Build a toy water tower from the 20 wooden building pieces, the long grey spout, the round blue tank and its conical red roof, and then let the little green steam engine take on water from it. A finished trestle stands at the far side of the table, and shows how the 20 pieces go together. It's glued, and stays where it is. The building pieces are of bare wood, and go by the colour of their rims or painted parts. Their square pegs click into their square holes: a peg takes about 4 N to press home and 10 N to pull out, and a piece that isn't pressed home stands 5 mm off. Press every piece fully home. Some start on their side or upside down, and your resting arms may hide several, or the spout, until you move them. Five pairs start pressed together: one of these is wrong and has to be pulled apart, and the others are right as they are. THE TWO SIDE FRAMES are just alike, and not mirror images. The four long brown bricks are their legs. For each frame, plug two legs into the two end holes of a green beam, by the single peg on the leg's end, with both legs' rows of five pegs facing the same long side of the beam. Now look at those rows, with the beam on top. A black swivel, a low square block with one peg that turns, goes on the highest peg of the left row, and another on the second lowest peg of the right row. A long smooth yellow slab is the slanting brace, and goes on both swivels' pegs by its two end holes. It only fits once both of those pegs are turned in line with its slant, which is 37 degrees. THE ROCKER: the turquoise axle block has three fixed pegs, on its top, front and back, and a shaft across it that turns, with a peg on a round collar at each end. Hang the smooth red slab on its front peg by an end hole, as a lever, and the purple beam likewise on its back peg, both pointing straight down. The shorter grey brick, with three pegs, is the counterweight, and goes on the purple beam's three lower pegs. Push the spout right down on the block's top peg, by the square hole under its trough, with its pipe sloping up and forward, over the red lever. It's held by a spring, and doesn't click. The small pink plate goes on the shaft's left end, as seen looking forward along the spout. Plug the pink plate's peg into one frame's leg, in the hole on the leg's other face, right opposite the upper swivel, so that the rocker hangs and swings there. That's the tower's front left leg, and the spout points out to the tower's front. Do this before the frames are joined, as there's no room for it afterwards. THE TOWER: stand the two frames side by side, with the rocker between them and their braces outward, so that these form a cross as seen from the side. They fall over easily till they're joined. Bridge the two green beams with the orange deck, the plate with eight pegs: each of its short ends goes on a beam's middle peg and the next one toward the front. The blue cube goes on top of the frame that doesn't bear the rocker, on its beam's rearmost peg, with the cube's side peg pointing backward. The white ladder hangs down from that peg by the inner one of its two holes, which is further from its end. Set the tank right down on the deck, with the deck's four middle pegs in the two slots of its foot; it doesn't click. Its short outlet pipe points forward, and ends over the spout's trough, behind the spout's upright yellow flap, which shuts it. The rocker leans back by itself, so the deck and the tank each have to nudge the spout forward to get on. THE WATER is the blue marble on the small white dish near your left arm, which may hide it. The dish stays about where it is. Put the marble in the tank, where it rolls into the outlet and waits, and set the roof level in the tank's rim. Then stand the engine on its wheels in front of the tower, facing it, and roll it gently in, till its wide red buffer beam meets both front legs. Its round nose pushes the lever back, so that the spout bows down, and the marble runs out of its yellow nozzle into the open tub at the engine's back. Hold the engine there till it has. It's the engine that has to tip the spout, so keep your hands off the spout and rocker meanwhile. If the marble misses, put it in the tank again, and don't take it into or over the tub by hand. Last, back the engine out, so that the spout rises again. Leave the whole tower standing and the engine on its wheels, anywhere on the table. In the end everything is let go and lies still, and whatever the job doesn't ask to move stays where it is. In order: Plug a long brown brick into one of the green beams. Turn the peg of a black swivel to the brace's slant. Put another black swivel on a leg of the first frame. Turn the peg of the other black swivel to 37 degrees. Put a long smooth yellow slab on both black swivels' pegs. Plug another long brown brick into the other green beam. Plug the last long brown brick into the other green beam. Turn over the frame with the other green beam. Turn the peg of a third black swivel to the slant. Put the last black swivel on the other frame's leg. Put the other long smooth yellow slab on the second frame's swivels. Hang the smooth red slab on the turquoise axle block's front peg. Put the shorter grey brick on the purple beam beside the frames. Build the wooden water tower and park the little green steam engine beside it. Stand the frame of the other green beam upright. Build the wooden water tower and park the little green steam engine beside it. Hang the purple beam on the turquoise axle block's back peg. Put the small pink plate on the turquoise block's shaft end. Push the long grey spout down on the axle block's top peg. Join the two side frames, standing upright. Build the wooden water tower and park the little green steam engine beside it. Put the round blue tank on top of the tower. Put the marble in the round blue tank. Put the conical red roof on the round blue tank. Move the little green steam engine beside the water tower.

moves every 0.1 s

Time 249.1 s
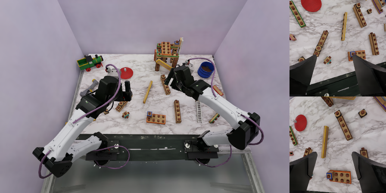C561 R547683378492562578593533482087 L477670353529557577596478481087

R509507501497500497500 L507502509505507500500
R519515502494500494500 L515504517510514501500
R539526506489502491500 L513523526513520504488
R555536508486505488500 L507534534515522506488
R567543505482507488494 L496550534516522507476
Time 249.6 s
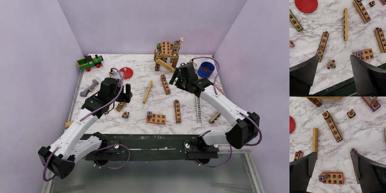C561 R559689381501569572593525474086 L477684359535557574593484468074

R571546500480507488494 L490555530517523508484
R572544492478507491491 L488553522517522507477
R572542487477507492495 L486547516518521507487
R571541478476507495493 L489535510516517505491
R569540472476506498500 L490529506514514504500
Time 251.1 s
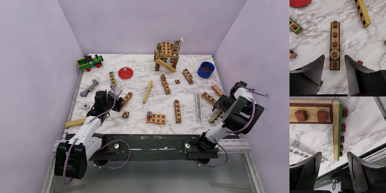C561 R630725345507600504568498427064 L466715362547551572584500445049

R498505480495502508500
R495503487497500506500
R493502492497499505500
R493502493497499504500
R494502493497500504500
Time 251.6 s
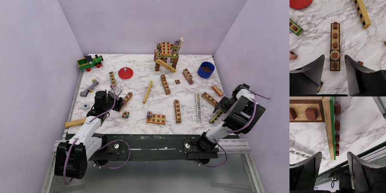C561 R631725342504600502567499426064 L466715362548550572584500445049

R494502493497500504500
R495502494497500503500
R496501495
R498500497
hold
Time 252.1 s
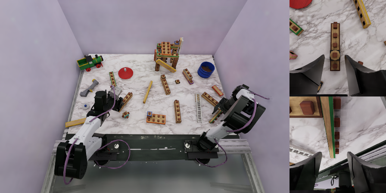C561 R629726341501600500568499426064 L466715362548550572584500445049

hold
hold
hold
R503512504502500499500 L501503505502500500500
R504523507503500498500 L502505510504499500500
R502528505502500499500 L504511512504499500500
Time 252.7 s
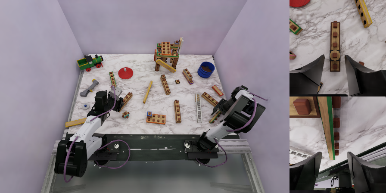C561 R628729340499600498568499426064 L466717363547551572584500445049

R502527505502500499500 L504511513504499500500
R504516508503500498500 L504509513505499500500
R506508510504500497500 L506507512505500499500
R506503510504500497500 L506506511505500499500
R505501509503500498500 L506506511504500499500
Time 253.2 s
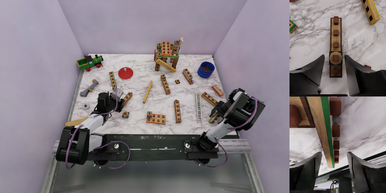C561 R628735339499600498568499426064 L467725365547552571584500445049

R504501507503500498500 L506505510504499499500
R504501507503500498500 L506505508503499499500
R504500507502500498500 L505505506
R502500505 L504504505502499500500
R501500503 L503500505
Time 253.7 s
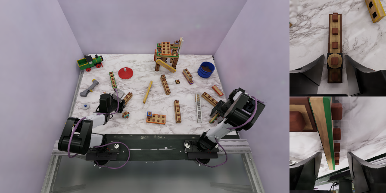C561 R629735341500600499568500426064 L468730365547552571584499445049

R501499502 L503497505
L503495505
L502495504
L503496503
L502496503
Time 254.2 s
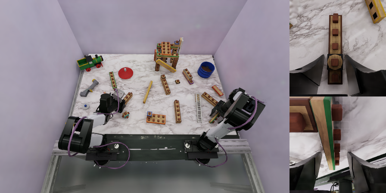C561 R629735341500600500568500426064 L468730366547552572584500445049

L502496503
L501497503
L501497502
L501498502
L500498501
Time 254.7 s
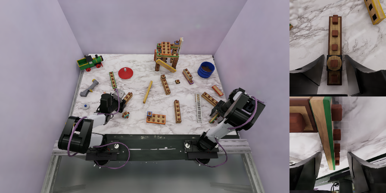C561 R629735341500600500567500426064 L469729366546551572584500446049

L500498501
hold
hold
hold
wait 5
R500500499500500500460 L500499501500500500460
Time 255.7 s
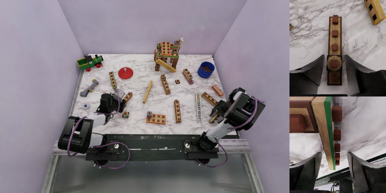C561 R629735341500600500567500426058 L469729366546551572584500446043

R500500499500500500460 L500499501500500500460
R500500499500500500460 L500499501500500500464
R499500500500499500474 L500499501500500500470
R499500500500499500475 L500499501500500500470
R499500500500500500475 L500499501500500500470
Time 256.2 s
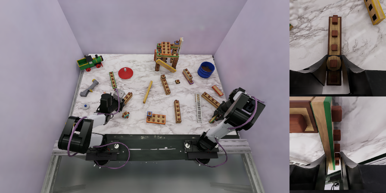C561 R629735341501600500567500426027 L469729366546551572584500446031

R500500499
R500500500
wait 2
R499490499 L499491500500501502490
R498480499500500501490 L497484499499501504490
R499473507501497500490 L506473507504506508490
R501468516504495498490 L515466516509511512490
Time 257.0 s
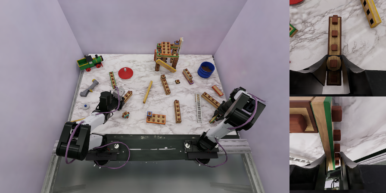C561 R629732341499600498567499426027 L469723368547551572583503444031

R499467529507491496490 L536467523512519517490
R494469536508487496490 L550470526513524520490
R486466547509482496490 L563474525514527521490
R481463556511479495490 L568477523515528522490
R473460563513476495490 L567481517516525520490
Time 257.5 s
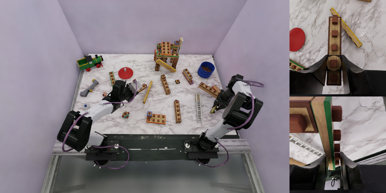C561 R626720357505600508580501440027 L493709377560550563557529423031

R467461565513475496490 L566482513516524518490
R459465563513475497490 L556488508514519515490
R454469561513475498490 L548492504512516513490
R446473558514474499490 L536497502509512510490
R441476557515474499490 L528500501507509508490
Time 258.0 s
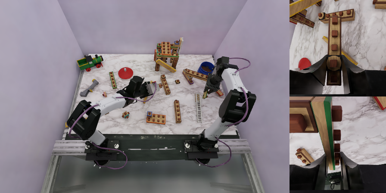C561 R609707381504597525595504469027 L514704378568551554531546417031

R435481555516474500490 L516502502505505505490
R432485554518475501490 L509502503503503504490
R427490552519475502490 L504502503502501502490
R424492551520475503490 L503501504
R420492547520476504490 L503501504
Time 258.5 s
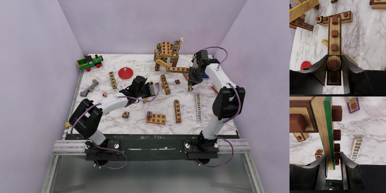C561 R582706394494594535600506501027 L516704378568552552527548417031

R418492543520476505490 L503502504
R422491536518479505490 L503501503
R426490530517481505490 L503499503
R436490523515485505490 L503496502
R445491517512489505490 L502495502
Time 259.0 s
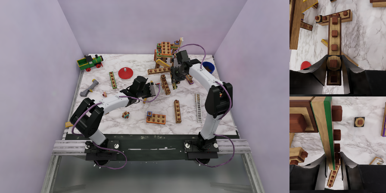C561 R556709398483590540596507526027 L517705378567553552526549417031

R456491512510492504490 L502496502
R463490511509495504490 L501497501
R474489513509497504490 L501498501
R483487516509500504490
R489487519510501504490
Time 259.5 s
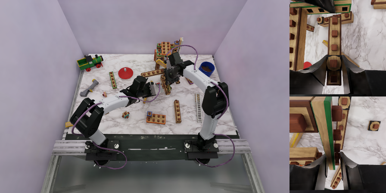C561 R547710396479590538594508533027 L517704379567552553526550417031

R490486520510501504490
R491487519509501504490
R490487518509501504490
R491488517508501504490
R492491514507500503490
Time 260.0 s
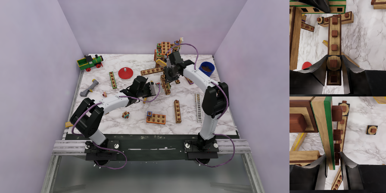C561 R546707399478588543594508532027 L517704379568552553526550418031

R495494509505500502490
R497497504
R498499501
hold
R501501498
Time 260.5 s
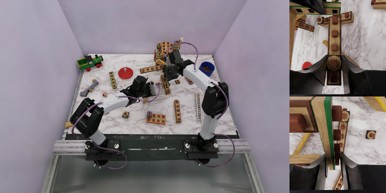C561 R544706401477585546594508533027 L517704379568552553526550418031

R501501498
R502501498
R502501498
R501501498
R501501498
R501501498
R502501498
R501501498
R501501498
R501501498
R501501498
R501501498
R499501498
R496501498
R495501498
R494501498
R495501499
R497501499
R498501500
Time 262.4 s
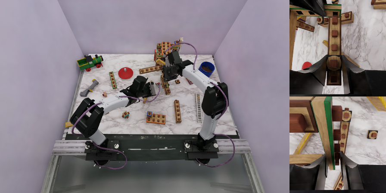C561 R543706401477586546594508533027 L517704379568551553526550418031

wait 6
R499501500
R497501499
R497501499
R497501500
hold
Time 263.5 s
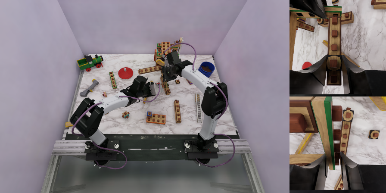C561 R542707400477586546594508533027 L517704379568551553526550418031

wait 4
R500499501
R499498500
R498498500
R497498500
R496499499
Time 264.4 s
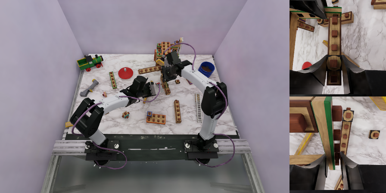C561 R541707400477586546594508533027 L517704379568551553526550418031

R496500499
R498500499
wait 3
R488498496499498504490 L505495499501502498490
R476496492498498508490 L511490499503504495490
R464493487497495512490 L519482498504507492490
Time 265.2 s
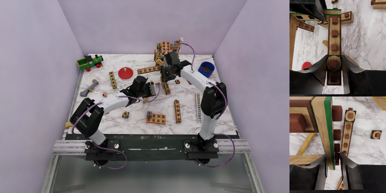C561 R540707400477586546594508533027 L517704379568552553526550417031

R455490484496493516490 L527474496506510489490
R447488480495491519490 L532470495507512487490
R440485476494490521490 L537465494508513485490
R442485477494490521490 L537465494508513485490
R442485477495490521490 L537465494508513486490
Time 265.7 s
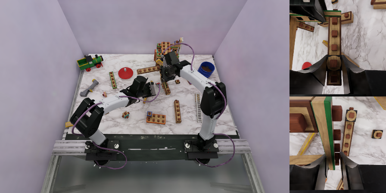C561 R539707399477586546594508532027 L517704379568552552526550417031

R447487479496490519490 L534468494507512487490
R452488481497491516490 L531472494507511489490
R467492487498494511490 L521481496505507492490
R482496493500497505490 L512490498502504496490
R493498498500499502490 L504495499501501498490
R504500502501500499490 L497501500500499501490
R503500501 L498501500
